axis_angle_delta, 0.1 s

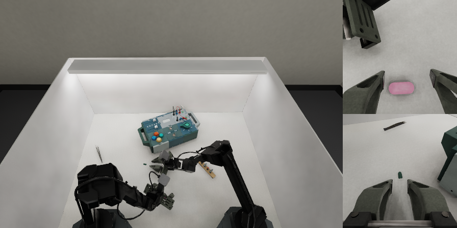R 329 112 34, 26 86 -44, 96 -30 -2, 23. L 171 38 60, 50 -33 -80, -53 -85 2, 60. Camera -127 18 975, 67 -1 -74, -1 -100 1

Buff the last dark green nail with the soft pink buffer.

right position: 0.4 2.0 0.7; rotation: 0.87 -0.41 0.28 1.4; gripper: 2.3
left position: -0.8 1.4 -1.7; rotation: 0.47 0.68 0.56 2.2; gripper: 6.0
